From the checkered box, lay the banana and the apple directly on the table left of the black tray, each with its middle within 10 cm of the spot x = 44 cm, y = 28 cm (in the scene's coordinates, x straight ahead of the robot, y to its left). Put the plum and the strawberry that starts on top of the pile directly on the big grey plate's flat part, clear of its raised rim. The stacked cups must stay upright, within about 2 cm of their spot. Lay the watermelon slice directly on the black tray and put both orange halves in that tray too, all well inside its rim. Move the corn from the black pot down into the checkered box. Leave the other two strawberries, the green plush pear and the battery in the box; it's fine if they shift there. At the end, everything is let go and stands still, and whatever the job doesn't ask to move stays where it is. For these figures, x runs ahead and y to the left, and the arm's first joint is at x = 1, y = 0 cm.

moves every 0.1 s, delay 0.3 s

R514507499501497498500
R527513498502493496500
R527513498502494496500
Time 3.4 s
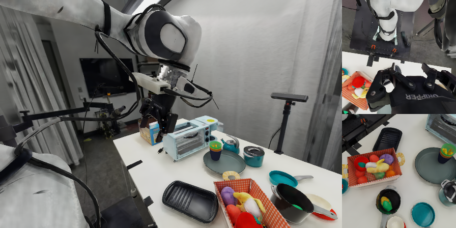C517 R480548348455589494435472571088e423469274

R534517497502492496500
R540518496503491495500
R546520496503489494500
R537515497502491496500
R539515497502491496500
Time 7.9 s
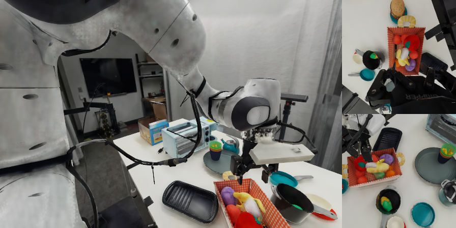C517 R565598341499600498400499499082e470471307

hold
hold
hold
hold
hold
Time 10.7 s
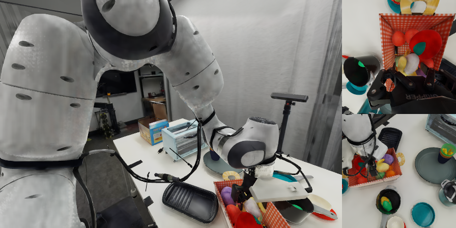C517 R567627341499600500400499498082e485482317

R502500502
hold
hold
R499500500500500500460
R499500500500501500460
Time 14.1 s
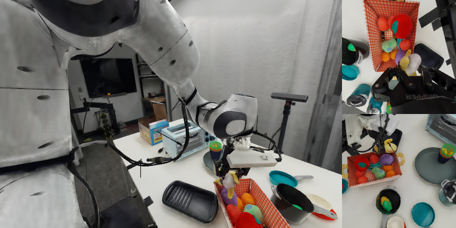C517 R550609356490600502401490497054e471473312

R466498515
R465498517499502502490
R465498519
R462499523500502502490
R468498519
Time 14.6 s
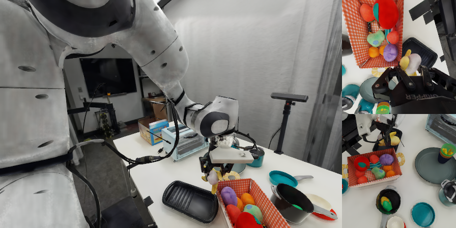C517 R538612364487599500401487497054e468472313

R467499520500503502490
R466500521500503502490
R463501524500503502490
R469500519500503501490
R469501520499503501490
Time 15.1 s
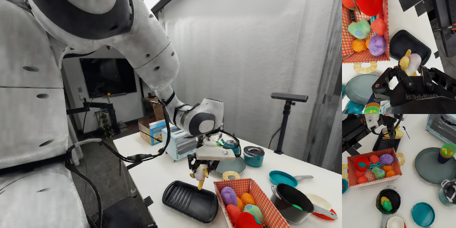C517 R524614373482598500402482496054e466472315

R468502521499503502490
R464503525500503502490
R470503521
R470505521499502502490
R469506522499502502490
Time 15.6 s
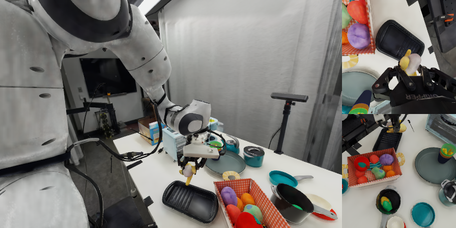C517 R513615381479598500402479497054e464472317

R466508526499503502490
R472507522499503502490
R471508524499503502490
R470508525499503502490
R467509529499503502490
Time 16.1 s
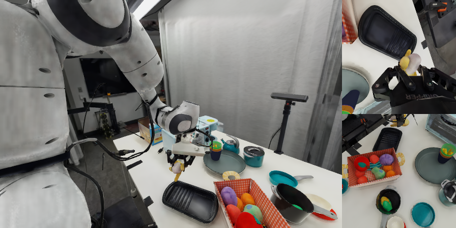C517 R498617390475597500403475496054e462473320

R474507526
R474511527499502502490
R474515527499502502490
R471519529499502503490
R477517525499502502490
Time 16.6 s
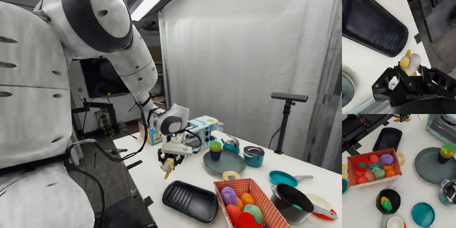C517 R487620396472596500404472497054e462474324

R481522522499503503490
R487525518499503503490
R491526516499503503490
R493525514499502502490
R495519513
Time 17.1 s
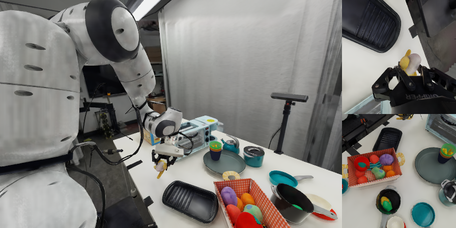C517 R477626403469595499405469497054e463478330

R498516511
R500513509
R501512508
R501512507
R500510506
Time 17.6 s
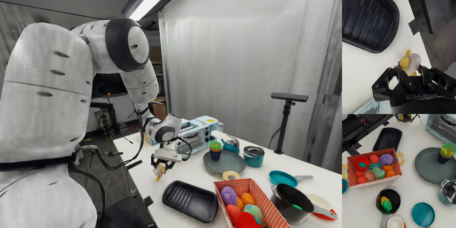C517 R474633406466594499406466498054e466482336

R500510506
R501510506
R501508506
R501506506
R501503506
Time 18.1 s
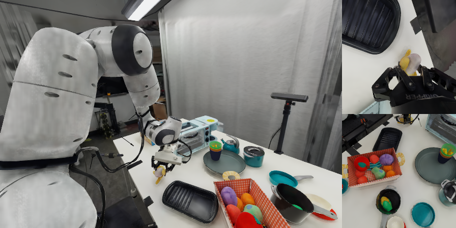C517 R474637406466594499406466499054e467484338

R501502506
R501501506
R501501505
R500501503
R501501501500500501523
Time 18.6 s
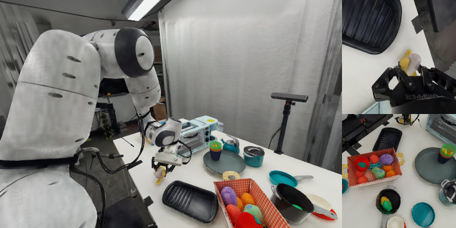C517 R474638407466594499406466499054e468485339

R501501499500500500523
R502501499500500500523
R501500498500500500516
R500500499500500500506
hold
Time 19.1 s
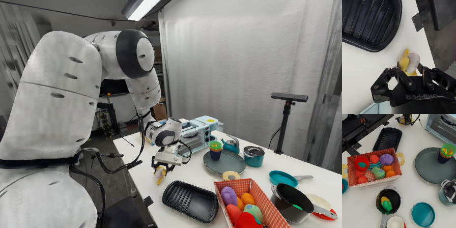C517 R474639408466594500406466499065e468486340

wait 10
R500484499
R500468499
R501453498499505500500
R502442495497510499500
R509445484496518498500
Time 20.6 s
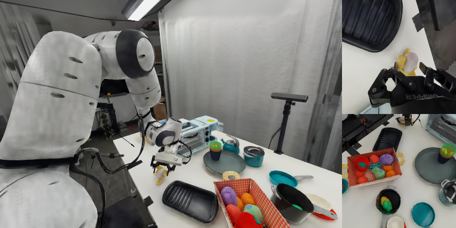C517 R475638408466594500406466499076e468485339

R514453474494524498500
R520466463494525498500
R524475457494524499500
R524481457494521499500
R526483458494522499512
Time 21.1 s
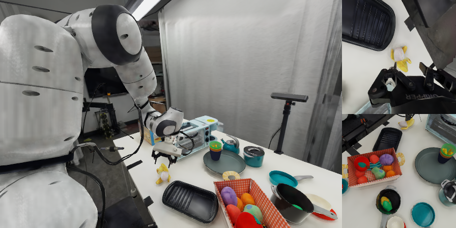C517 R479624407468595504406468514076e463478331

R527484458495523499512
R522486464495520499510
R524486464495521498500
R525487464495522498500
R522488468496519498500
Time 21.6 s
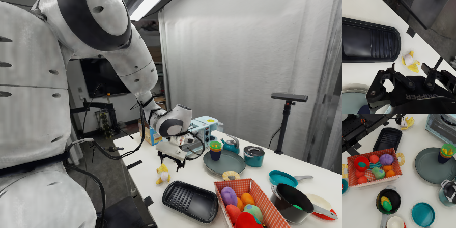C517 R491620394471596507413471540088e461473322

R525488466496520497500
R528488464495521496500
R524489467495519496500
R526489465495519496500
R528488463494521496500
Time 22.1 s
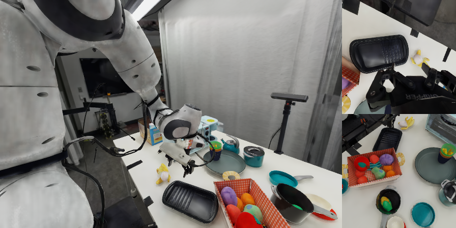C517 R500617384474596510425473561088e461471316

R525489467495518497500
R527489465495519497500
R528489463494521496500
R524490467495518496500
R526489465495519496500
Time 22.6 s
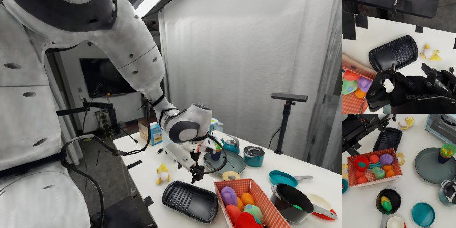C517 R511615373478597511441478578088e460470311

R527489464494521497500
R524489467495518497500
R526489465495519497500
R528489464494521497500
R524490468494519497500
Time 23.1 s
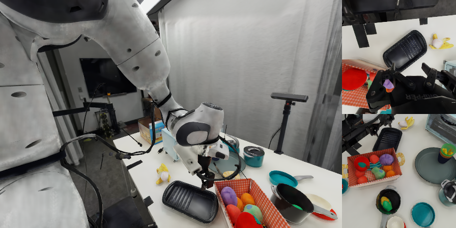C517 R521614363484598511461483590088e461469307

R526490466494520497500
R529489466494521497500
R526490469495518497500
R530489468495519497500
R532489466494521497500
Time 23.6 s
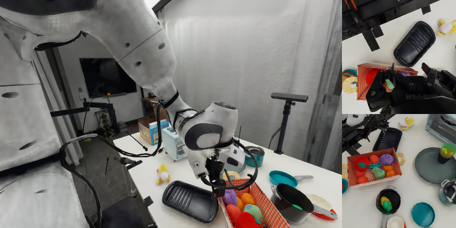C517 R531612352488599510483488598088e461468304

R528490470495519497500
R530491468494518497500
R532492466494518497500
R533493465494518497500
R525495473495514498500
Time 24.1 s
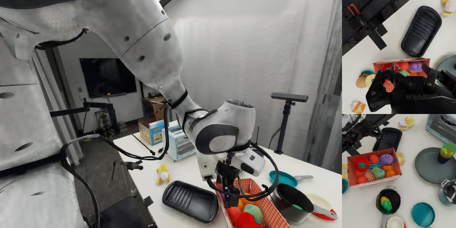C517 R541610341493599509506492599088e462468302

R523500475494514499500
R521504478494515499500
R521506478494515499500
R520506479494513499500
R517508483494512499500
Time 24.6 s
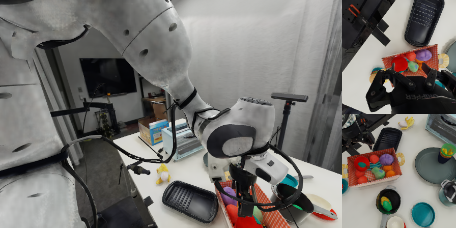C517 R549607332497600507524494597088e463468301

R514509487494511499500
R511510489495510499500
R510511490495510499500
R509511490495510499500
R509510491495509499500
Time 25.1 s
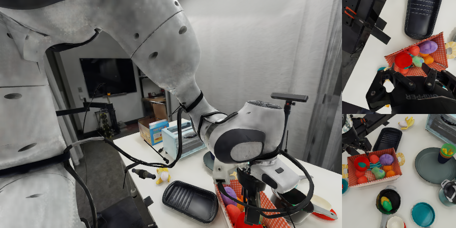C517 R554610328498600505538496592088e466470302

R508508492495507499500
R507505493496505499500
R507503494496503499500
R506501494497502500500
R506500494497502500500
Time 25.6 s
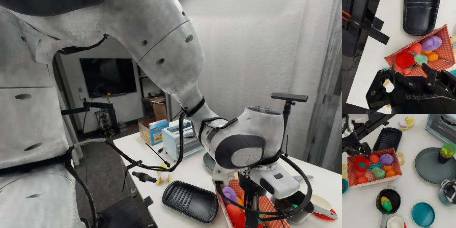C517 R555613327500600503547498588088e469471304

R505500494497502500500
R504500495497502500500
R502501496
hold
hold
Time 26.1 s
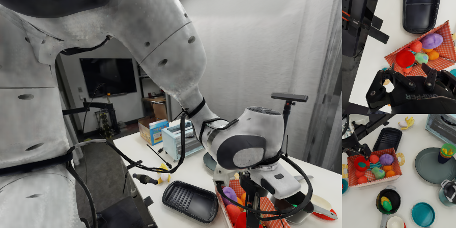C517 R556613326500600501549499587088e470471304

hold
R498499502
R498499501
R498499501
hold
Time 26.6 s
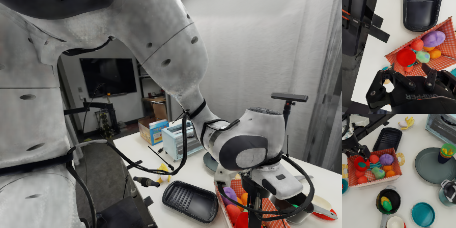C517 R557614325500600500549500587088e470471305

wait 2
R499512500
R499523500501499500500
R499525500
R501530501
R502529501
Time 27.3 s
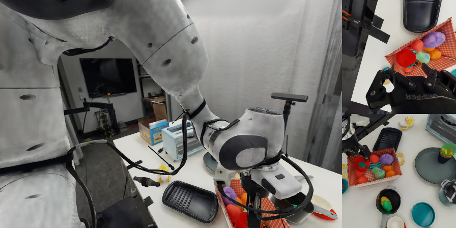C517 R556614325499600499549501587088e471472305

R503527501
R503524501502499498500
R504519501502499498500
R505516501502499498500
R505513502502498498500
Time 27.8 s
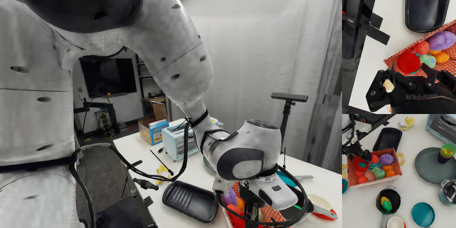C517 R555623325498600498550502587088e476475309

R506513501502498498500
R506511501502499498500
R506511501502499497500
R505511501502499497500
R505509501502499498500
